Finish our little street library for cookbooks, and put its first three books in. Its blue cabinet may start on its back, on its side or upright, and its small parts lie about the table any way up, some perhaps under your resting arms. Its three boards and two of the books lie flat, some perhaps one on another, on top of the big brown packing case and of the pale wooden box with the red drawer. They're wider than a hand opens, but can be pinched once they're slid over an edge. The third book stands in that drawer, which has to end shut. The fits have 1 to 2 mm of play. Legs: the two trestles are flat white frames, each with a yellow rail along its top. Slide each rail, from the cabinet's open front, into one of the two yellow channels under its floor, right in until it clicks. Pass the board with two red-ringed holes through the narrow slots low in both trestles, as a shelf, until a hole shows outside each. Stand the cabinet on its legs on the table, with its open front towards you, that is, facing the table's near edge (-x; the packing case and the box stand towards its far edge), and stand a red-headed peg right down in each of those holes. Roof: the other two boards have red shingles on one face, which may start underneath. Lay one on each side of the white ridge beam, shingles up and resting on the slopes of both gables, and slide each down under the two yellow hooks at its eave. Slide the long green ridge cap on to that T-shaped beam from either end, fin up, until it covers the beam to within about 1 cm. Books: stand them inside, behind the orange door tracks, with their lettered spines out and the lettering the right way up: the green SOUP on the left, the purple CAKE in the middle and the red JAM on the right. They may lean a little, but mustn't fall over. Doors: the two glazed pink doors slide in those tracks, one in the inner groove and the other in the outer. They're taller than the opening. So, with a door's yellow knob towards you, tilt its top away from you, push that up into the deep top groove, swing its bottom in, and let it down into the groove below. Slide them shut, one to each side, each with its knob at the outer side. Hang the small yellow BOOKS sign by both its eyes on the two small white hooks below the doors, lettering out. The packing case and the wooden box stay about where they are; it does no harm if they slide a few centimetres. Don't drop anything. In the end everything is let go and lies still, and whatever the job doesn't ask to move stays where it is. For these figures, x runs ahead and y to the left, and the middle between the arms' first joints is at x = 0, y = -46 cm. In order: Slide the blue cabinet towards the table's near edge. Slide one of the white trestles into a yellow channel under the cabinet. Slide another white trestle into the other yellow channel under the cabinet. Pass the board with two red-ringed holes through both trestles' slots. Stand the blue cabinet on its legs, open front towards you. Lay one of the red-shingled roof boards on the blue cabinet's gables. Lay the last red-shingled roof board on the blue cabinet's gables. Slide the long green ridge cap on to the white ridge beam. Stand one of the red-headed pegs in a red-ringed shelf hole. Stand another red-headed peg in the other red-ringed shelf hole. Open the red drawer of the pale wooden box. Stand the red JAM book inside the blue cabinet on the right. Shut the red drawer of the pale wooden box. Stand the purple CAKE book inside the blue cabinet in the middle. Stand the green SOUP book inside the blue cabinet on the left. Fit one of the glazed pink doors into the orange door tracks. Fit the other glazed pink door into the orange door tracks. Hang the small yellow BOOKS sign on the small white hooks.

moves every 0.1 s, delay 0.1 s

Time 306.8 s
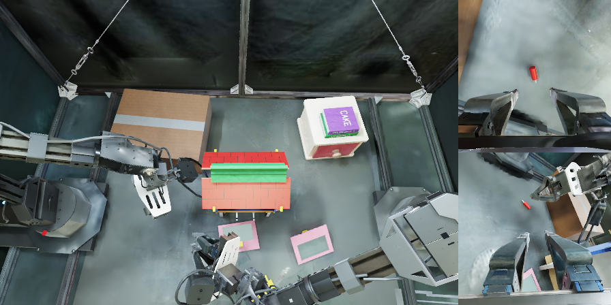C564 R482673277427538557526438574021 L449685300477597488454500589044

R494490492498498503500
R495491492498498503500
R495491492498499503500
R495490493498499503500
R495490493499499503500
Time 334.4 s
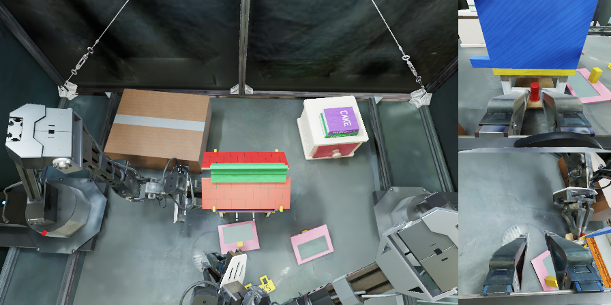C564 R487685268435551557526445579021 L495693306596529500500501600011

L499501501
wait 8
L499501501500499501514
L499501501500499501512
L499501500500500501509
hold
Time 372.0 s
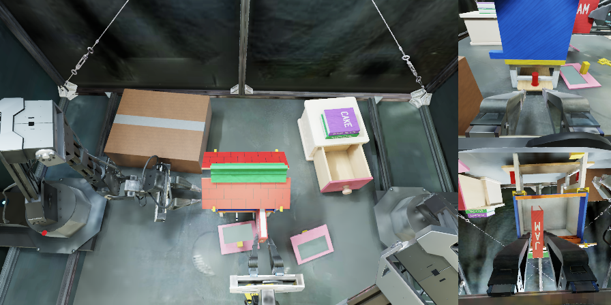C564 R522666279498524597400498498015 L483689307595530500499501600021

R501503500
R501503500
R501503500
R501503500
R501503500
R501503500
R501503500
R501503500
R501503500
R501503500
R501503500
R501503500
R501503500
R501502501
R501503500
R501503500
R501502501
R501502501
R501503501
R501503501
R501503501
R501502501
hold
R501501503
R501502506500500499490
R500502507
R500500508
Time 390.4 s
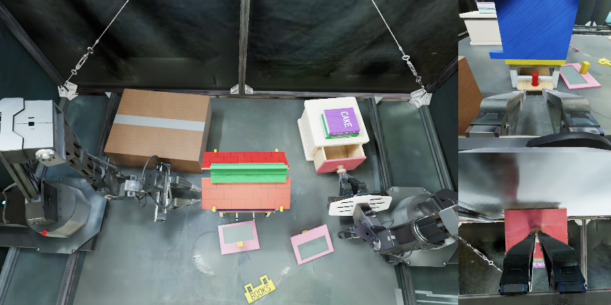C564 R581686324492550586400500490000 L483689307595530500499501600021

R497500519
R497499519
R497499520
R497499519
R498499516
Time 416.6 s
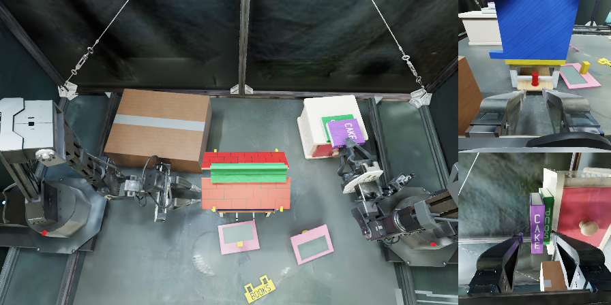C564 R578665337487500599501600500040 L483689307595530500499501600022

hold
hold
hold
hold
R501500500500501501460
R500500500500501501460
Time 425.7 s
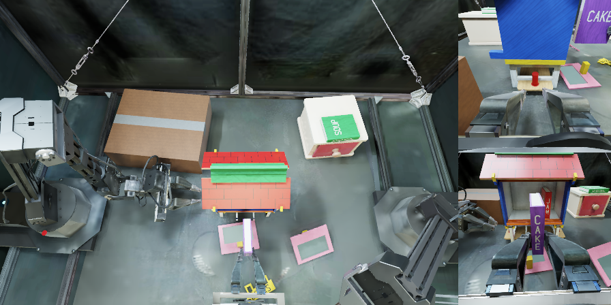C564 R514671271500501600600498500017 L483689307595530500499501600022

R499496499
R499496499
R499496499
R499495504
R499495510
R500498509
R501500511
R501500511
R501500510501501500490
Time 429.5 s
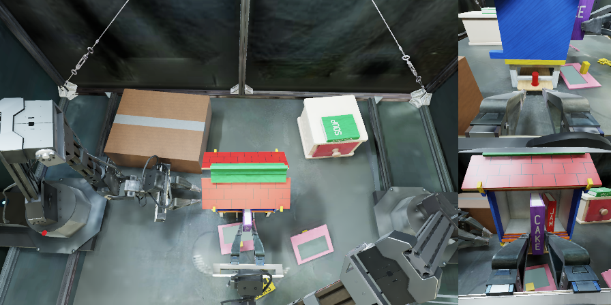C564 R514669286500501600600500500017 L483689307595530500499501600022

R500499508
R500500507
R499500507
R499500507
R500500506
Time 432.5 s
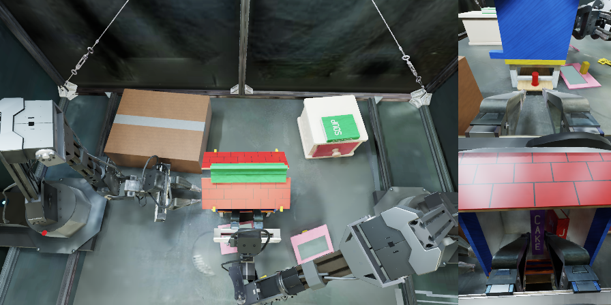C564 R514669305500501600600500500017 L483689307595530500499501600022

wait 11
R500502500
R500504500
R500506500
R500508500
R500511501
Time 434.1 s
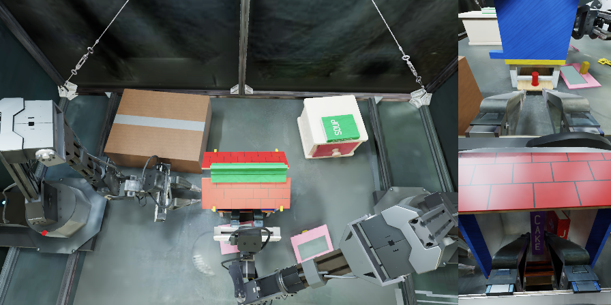C564 R514669305500501600600501500017 L483689307595530500499501600022

R500513501
R500512501
R501511501
R501509501
R501509501
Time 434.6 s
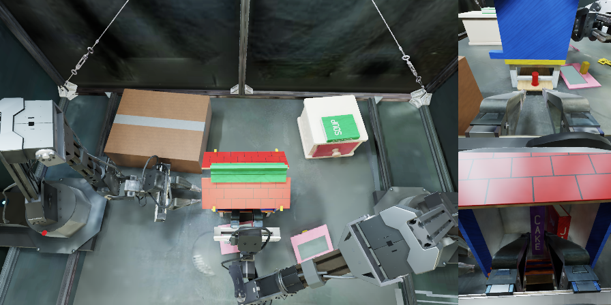C564 R514670305500502600600502500017 L483689307595530500499501600022

R501509501
R500508501
R500506500
R500503500
R500503500
R500502500
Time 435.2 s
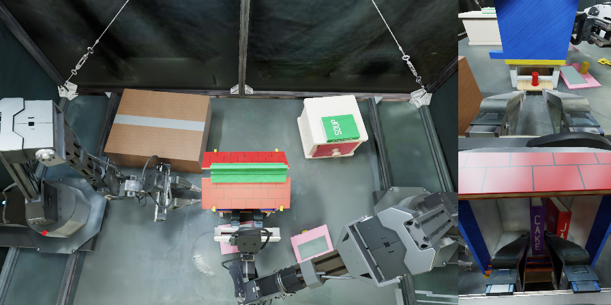C564 R514672305500501600600500500017 L483689307595530500499501600022

hold
R500502500
hold
R500502500
R500502500
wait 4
R499501500500501500514
R499501500500501500509
R500500501500501500507
R499497500
R499496498
R499496498
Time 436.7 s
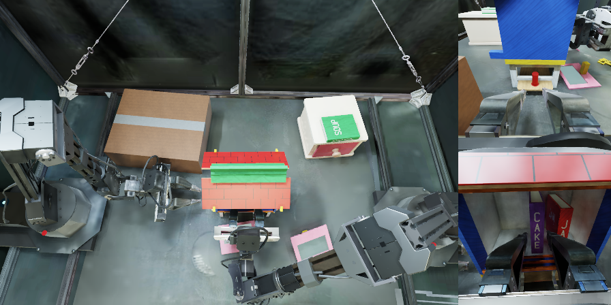C564 R514673305502501600600500498026 L483689307595530500499501600022

R499496498
R499496499
R499496498
R499496498
R499496498
R499496498
R499496498
R499497499
R499497499
R500497499
R499498499
R499498499
R500498499
R500498499
R500498499
R500498499
R500498499
R500498499
R499498499
R500499485
R500498470
R498495458499497499500
R496493454498495499500
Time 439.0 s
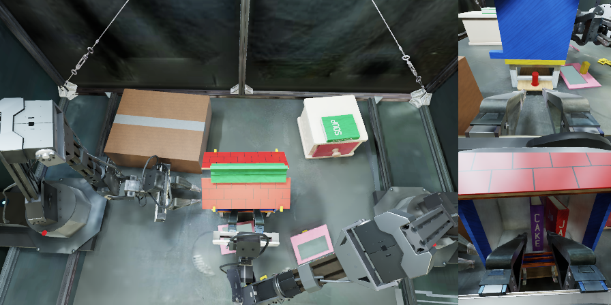C564 R514671300502501600600501498026 L483689307595530500499501600022

R489479458496491499500
R483466463495488499500
R478448465494483503500
R475437465493480507500
R477431467492479510500
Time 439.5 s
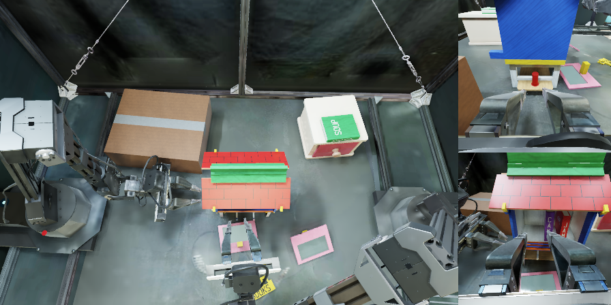C564 R507659284485507599599500515026 L483689307595530500499501600022

R479429469492479511500
R482426476490480511500
R484424481489480512500
R488422494487482512505
R492423504485484512505
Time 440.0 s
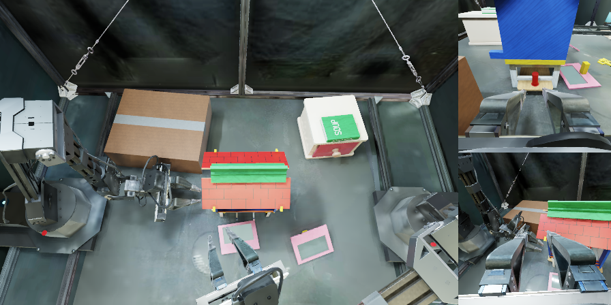C564 R498626274453516587588520543028 L483689307595530500499501600022

R498431524481488509505
R501440542478491507500
R507460560476496503500
R511477568474499499500
R518499569474502495500
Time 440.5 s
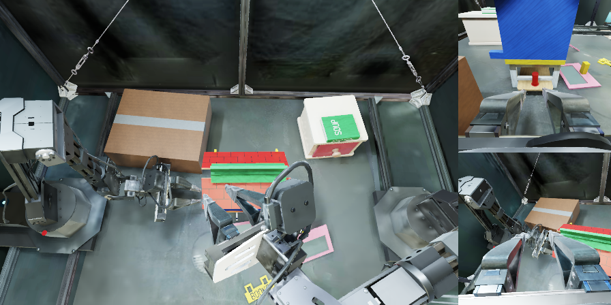C564 R501602292442538572580543542032 L483689307595530500499501600022

R522513567474504492500
R527527561474505490500
R529534556474505488500
R533541549475504487506
R536546545475504486506
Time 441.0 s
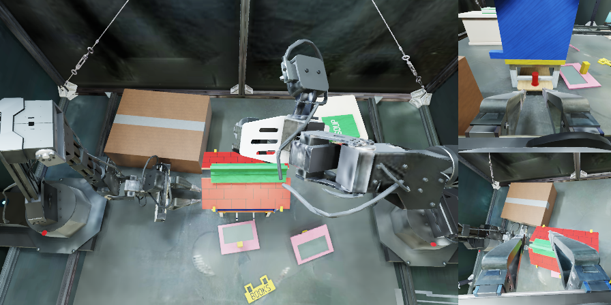C564 R513610317454568558588543519034 L483689307595530500499501600022

R539550539475503485505
R542552535476502484500
R545554531478500483500
R546554528479499483500
R547553526481497483500
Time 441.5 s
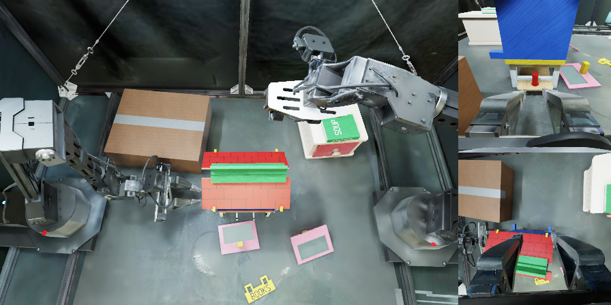C564 R533630334475592530597525504040 L483689307595530500499501600022

R549553525483496483500
R550552528485494484500
R551551529487494485500
R552546535489494488500
R552542539491495490500
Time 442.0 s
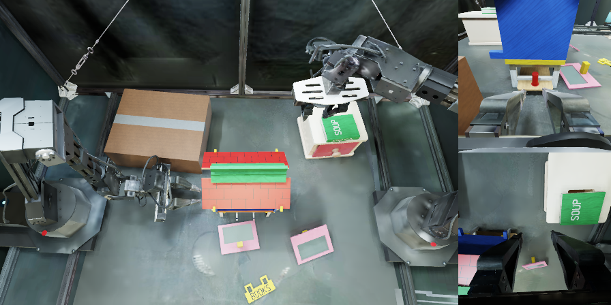C564 R557648346496600509599503510040 L483689307595530500499501600022

R552536544493498496500
R551532548494501500500
R532522533496502502500
R514515514497502501500
R499510501
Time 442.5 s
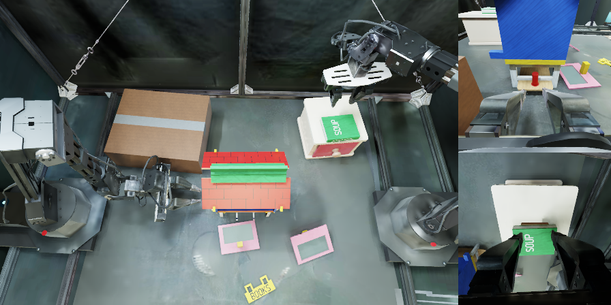C564 R579659362500600501599500512040 L483689307595530500499501600022

R496509499
R497509499
R497508499
R497508499
R497508499
R496508499
R496508499
R497506499
R498506499
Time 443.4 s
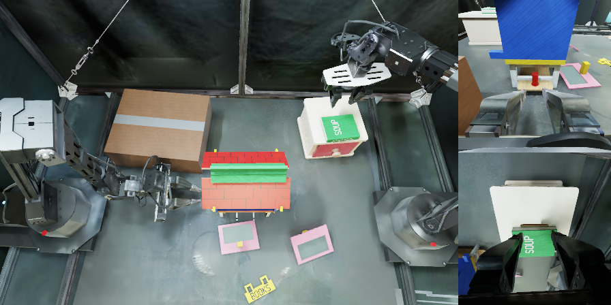C564 R578660362500600501599500513040 L483689307595530500499501600022

R498505499
R498505499
R498505499
R498505499
R498505499
R498505499
R499502499
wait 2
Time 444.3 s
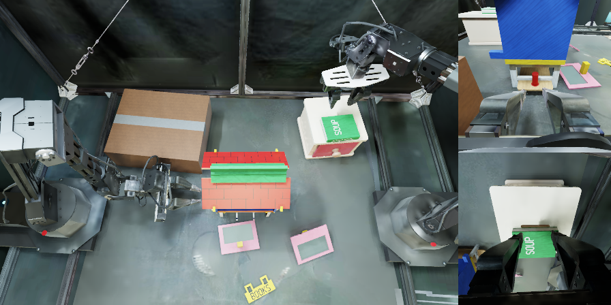C564 R578661362500600500599500513040 L483689307595530500499501600022

hold
R499509501
R499518502500501500500
R498521501
R499521501
R499513501
R500507500
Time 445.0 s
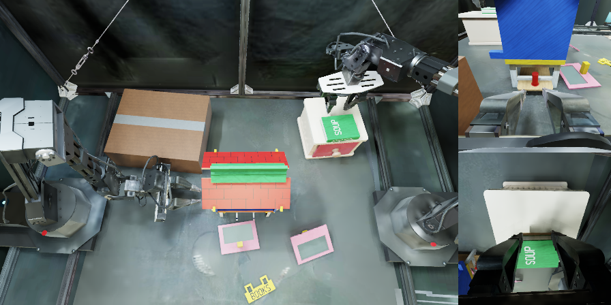C564 R578668363500600500599500513040 L483689307595530500499501600022

R500503494
R501501488
R501499483
R502497481
R502497482
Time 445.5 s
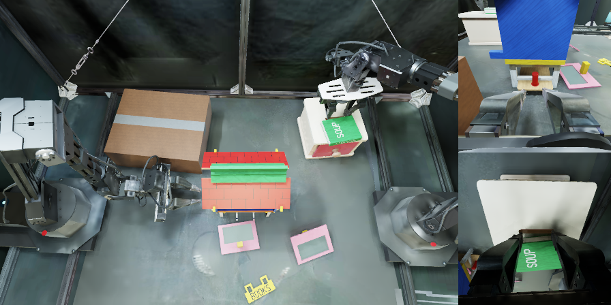C564 R578669358501600499599500513040 L483689307595530500499501600022

R502498484
R501496490
R500494496
R500484501500500500500
R500473503500499500500
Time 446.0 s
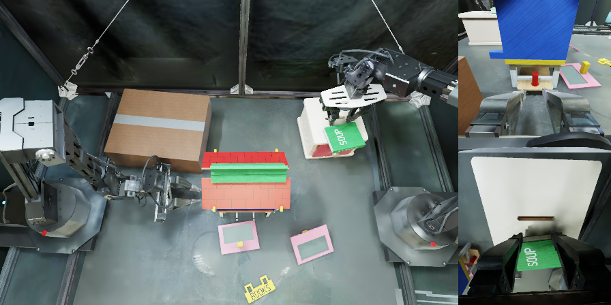C564 R579668353501600498599499513040 L483689307595530500499501600022

R501464504501490501500
R504460505501481502500
R508462503501473502500
R512463502501468503500
R513468500500466503500
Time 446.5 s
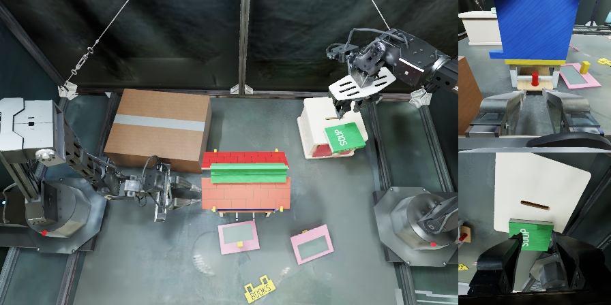C564 R581656353501600497591500541040 L483689307595530500499501600022

R513471499500466503500
R512475499500466503500
R512478498500466503500
R512482497501466503500
R512486497501466503500
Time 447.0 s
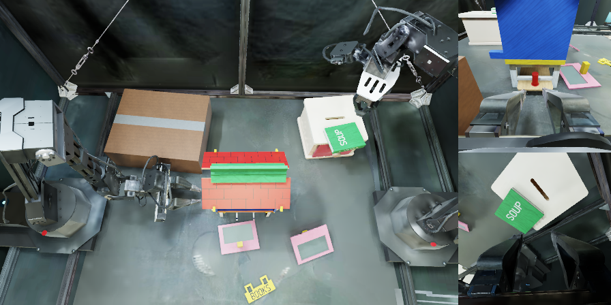C564 R587647351501600494549505587040 L483689307595530500499501600022

R511491497500466504500
R511496496499466504500
R512502495499466503500
R512506494499466503500
R511510494499465504500
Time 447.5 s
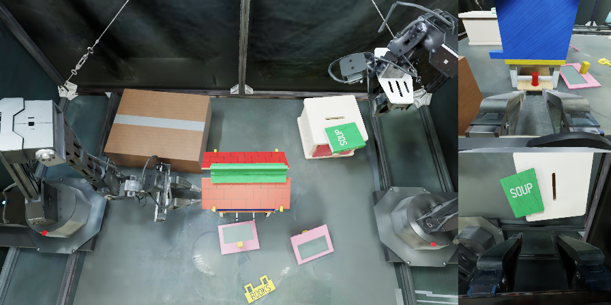C564 R590645349499600493498507600040 L483689307595530500499501600022

R510513494499466504500
R507509496499479503500
R503504498499493502500
R502501499
hold
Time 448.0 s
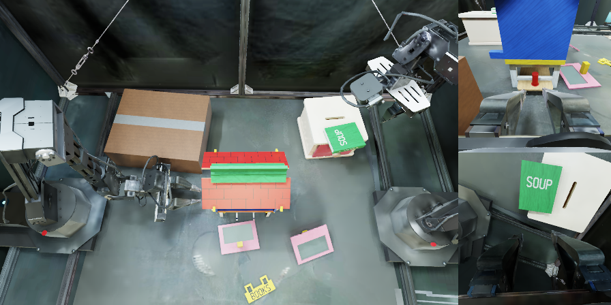C564 R593649347498600491462508592040 L483689307595530500499501600022

hold
hold
hold
hold
hold
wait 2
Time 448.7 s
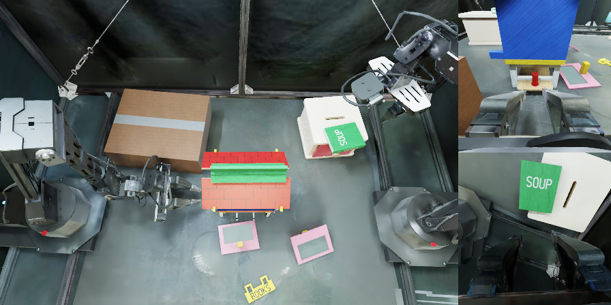C564 R593649347497600491463508592040 L483689307595530500499501600022

R500501491498502494500
R501502481497504488500
R501503467497506479500
R502504459497506473500
R504504455502507468500
R506505455507507466500
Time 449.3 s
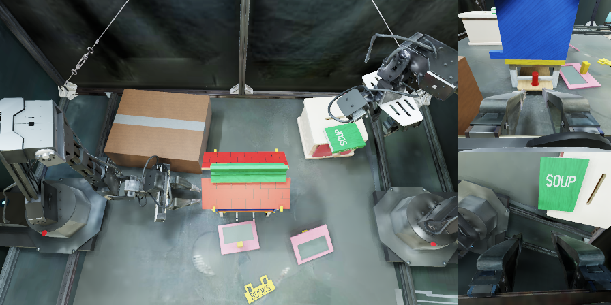C564 R594650334526596486479520596040 L483689307595530500499501600022

R508506458514506467500
R510506462519504468500
R511506469525502472500
R511506474529500475500
R511506481533498481500
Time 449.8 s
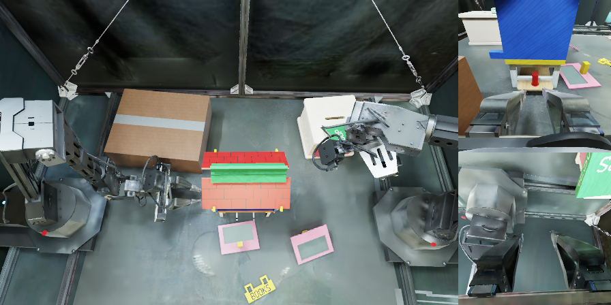C564 R597652317565576507493496600040 L483689307595530500499501600022

R511506486535496484500
R509506492536493489500
R507506496537491493500
R504506500537488497500
R503505503537487500500
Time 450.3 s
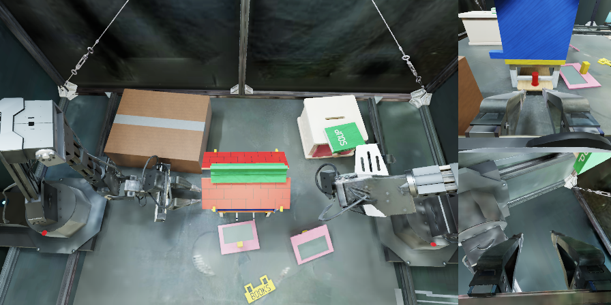C564 R601655313573553543484452586040 L483689307595530500499501600022

R499506506535484504500
R497506508534482507500
R493506511533479510500
R491506512531478512500
R487506513528475514500
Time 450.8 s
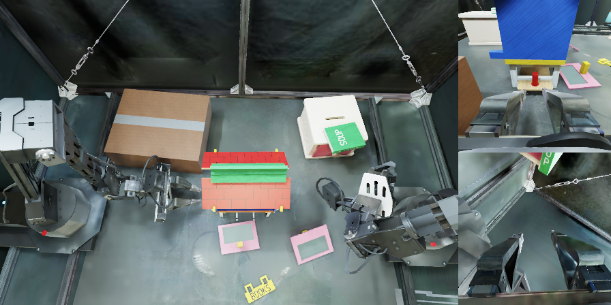C564 R600658315555527579476415546040 L483689307595530500499501600022

R484507513525473515500
R480509513521470516500
R477510513519468516500
R476512511514467515500
R474514509509467513500
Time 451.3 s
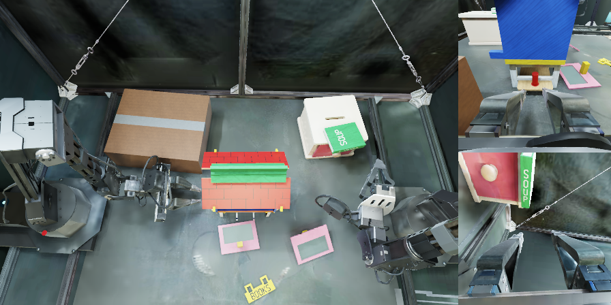C564 R593663321515506599489401507040 L483689307595530500499501600022

R477514506504471509500
R480514503502475506500
R487509502501483503500
R492505502501489501500
R498502503501495501500
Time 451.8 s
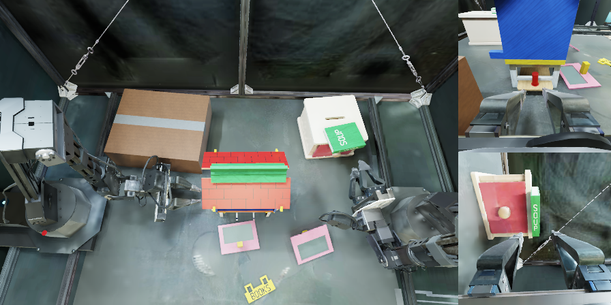C564 R585669323480502598500400502040 L483689307595530500499501600022

R501500503
R502498503
R501498502
R501498502
R501498502
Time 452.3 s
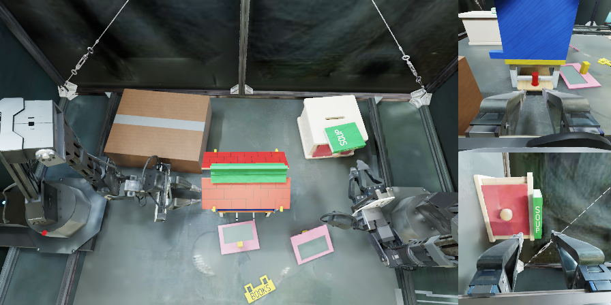C564 R585670323478502598500400502040 L483689307595530500499501600022

R501498502
R501498502
R501498502
R501497502
R501497502
R501498501
R501498501
R501498501
R501498501
R501498501
R501498501
R501498501
hold
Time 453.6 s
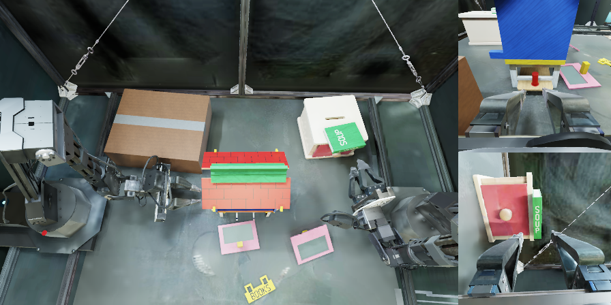C564 R585669324478501597500400501040 L483689307595530500499501600022

hold
hold
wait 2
R497500508
R494500517
R495500523
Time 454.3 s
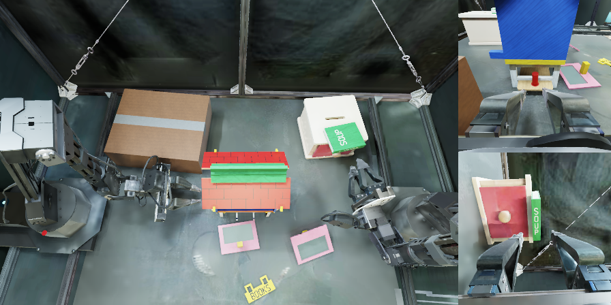C564 R584669326476500597500400501040 L483689307595530500499501600022

R497499523
R497500518
R498499511
R498500509
R498499509
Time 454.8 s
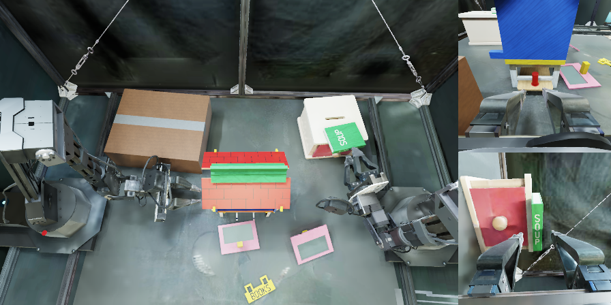C564 R582669333476501597500400501040 L483689307595530500499501600022

R499500510
R499499510
R498499509
R499499509
R500499507
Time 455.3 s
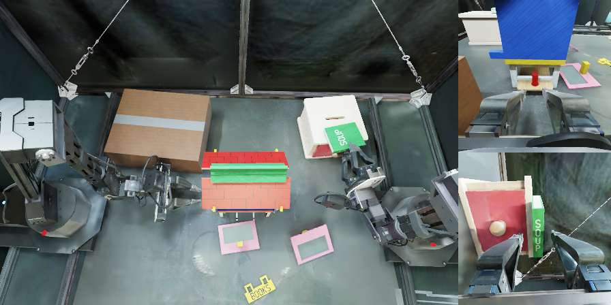C564 R582669336476501597500400501040 L483689307595530500499501600022

R500499504
R500499502
hold
hold
hold
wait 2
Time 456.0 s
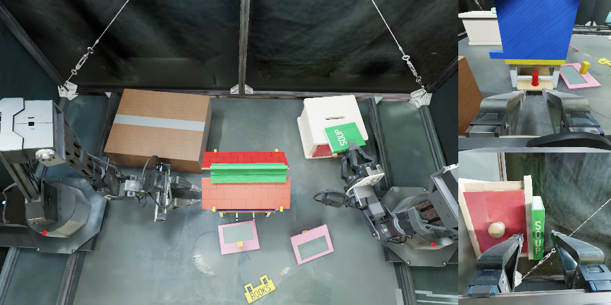C564 R582669337476501597500400501040 L483689307595530500499501600022

hold
hold
hold
R500500500501501500461
R499500500501500500461
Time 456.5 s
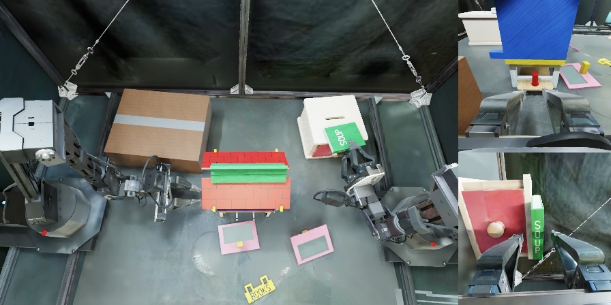C564 R582669337477501597500400501033 L483689307595530500499501600022

R500501500500500500475
R499501500500500501486
R499501499500500501486
R499501499500500500486
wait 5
R498488499
R497476499500499501490
R487465494503494506490
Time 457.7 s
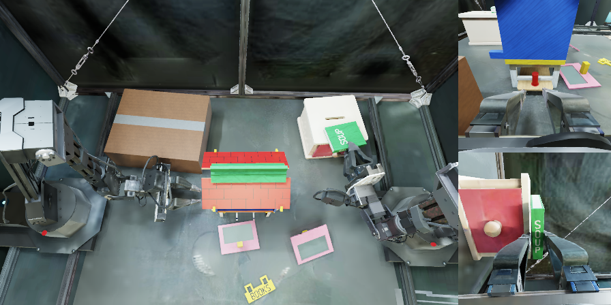C564 R582667337477500597498400500015 L483689307595530500499501600022

R478462489506489509490
R467454481509485513490
R460448475510484516490
R458441470510484521490
R459438467509485523490
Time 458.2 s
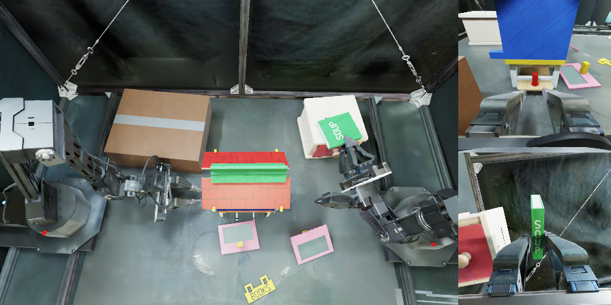C564 R569646330462483591518402489015 L483689307595530500499501600022

R462436465507487525490
R464434463505489526490
R466434462501491527490
R466435461499492527490
R463438459494492526490
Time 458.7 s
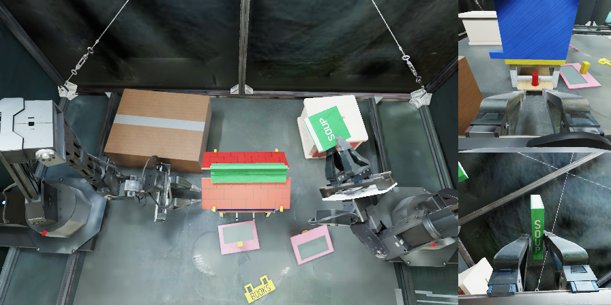C564 R553620316459463583553416488015 L483689307595530500499501600022

R461442457491493524490
R456454453487493520490
R452465451484493517490
R449485448480492513490
R448501445478491510490
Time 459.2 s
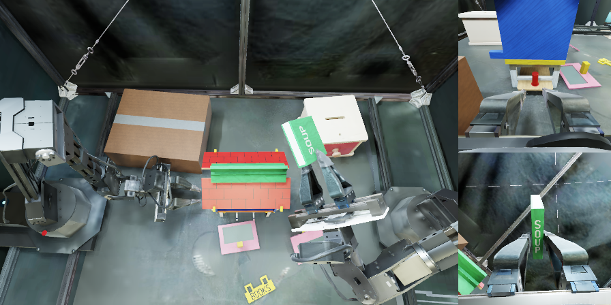C564 R536605300463467587573432505016 L483689307595530500499501600022

R453518444477491509490
R458529445477491509490
R467540448476493509490
R473547450476495510490
R483552453477499512490
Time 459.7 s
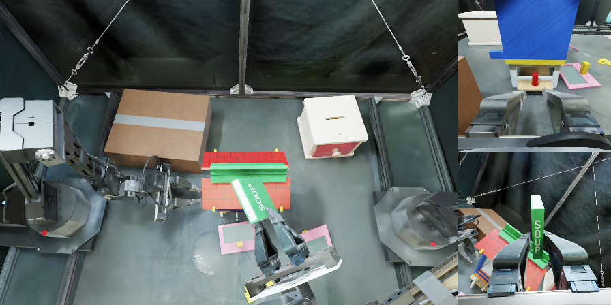C564 R516622277457495590579449535015 L483689307595530500499501600022

R490556456478501513490
R499558463480506516490
R505560468481509519490
R507560482487513525490
R506559493492516528490
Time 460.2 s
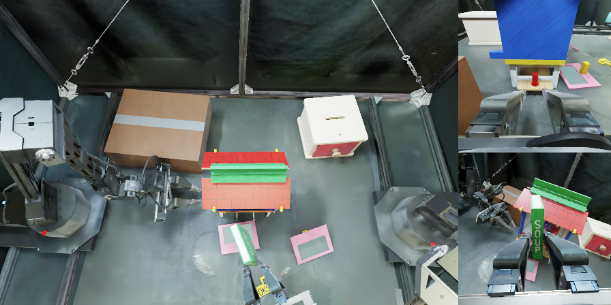C564 R515652263466511594592482535015 L483689307595530500499501600022

R487548513501513521490
R469538529507509513490
R471517528506506507490
R483500517503503505490
R493490500500499504490
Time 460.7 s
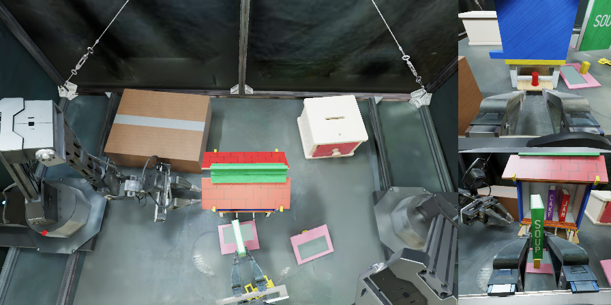C564 R510671272480500598598496520015 L483689307595530500499501600022

R496488494499498504490
R496488494499498504490
R496489494499498504490
R496488494499498504490
R496489494499498504490
R496489494499498504490
R496489494499498504490
R496489494499498504490
R496489494499498504490
R497490495499498503490
R498491496
